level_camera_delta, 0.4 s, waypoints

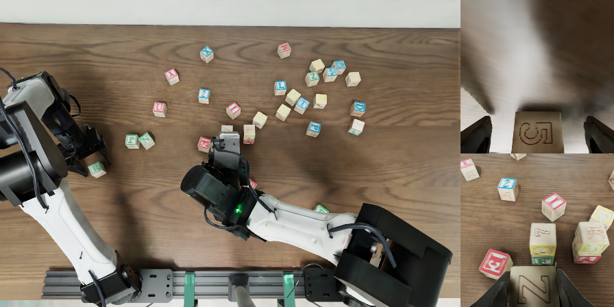R -1 679 244, -4 52 85, 100 1 4, 30. L -341 771 225, 24 87 -43, 87 1 50, 64. Camera 787, 2 95 32, 100 -2 0

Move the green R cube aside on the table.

R507495515502505500484 L501499500500500499501
